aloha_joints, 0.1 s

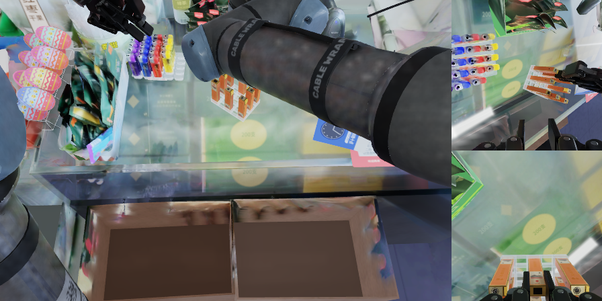R joints -57 -118 -94 -58 90 72, 603 -70 76, 0 0 -100, -63 -78 0, 18. L joints -78 -114 -85 -89 54 29, 618 140 200, -13 -63 -77, -15 -75 64, 28. Camera 71 -7 753, 45 -2 -89, -3 -100 1
[-1.358, -1.988, -1.482, -1.561, 0.946, 0.505, 0.32, -0.992, -2.065, -1.637, -1.012, 1.574, 1.257, 0.21]

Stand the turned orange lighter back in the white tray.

[-1.358, -1.988, -1.482, -1.561, 0.946, 0.505, 0.32, -0.993, -2.031, -1.617, -1.062, 1.575, 1.257, 0.00]
